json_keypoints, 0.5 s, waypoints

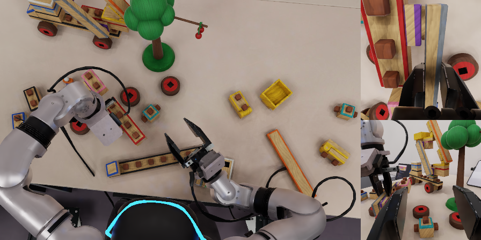R 265 -8 149, 69 67 26, 70 -71 -2, 48. L 295 179 83, 5 -7 -100, -69 72 -9, 16. Camera 75 -31 917, 27 2 -96, 9 -100 0
{"right": {"points": [181.8, -89.1, 117.4, 241.1, 16.0, 149.3, 288.8, -32.7, 148.1]}, "left": {"points": [288.5, 187.2, 202.6, 282.6, 192.0, 81.6, 307.2, 166.3, 84.6]}}

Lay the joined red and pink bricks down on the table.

{"right": {"points": [181.9, -89.1, 117.4, 240.7, 16.4, 149.3, 289.1, -32.9, 148.2]}, "left": {"points": [292.9, 190.2, 172.9, 288.7, 193.4, 52.6, 302.6, 179.1, 53.4]}}
